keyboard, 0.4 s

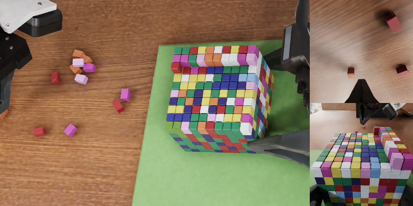R -151 670 336, -98 14 17, 17 0 99, 81. L -442 669 390, -17 94 -28, 81 -3 -58, 0. Camera 698, -33 83 44, 93 37 0

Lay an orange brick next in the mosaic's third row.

R> x2 L> f1 w1
